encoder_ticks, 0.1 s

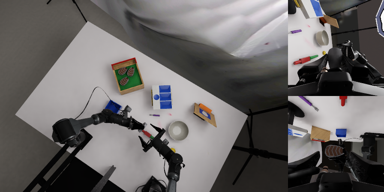R joints 9 88 -40 85 57 47, 270 -55 195, 21 88 -43, -98 20 -8, 90. L joints -20 102 -40 58 -58 -108, 281 -13 187, 29 -94 -20, -13 -24 96, 42. Camera 276 -30 1187, 16 10 -98, 54 -84 0
2149,3045,1594,3019,2702,2584,90,1816,3209,1594,2703,1392,814,42

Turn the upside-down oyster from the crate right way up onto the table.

2184,3062,1589,3048,2670,2580,89,1816,3209,1594,2703,1392,814,38
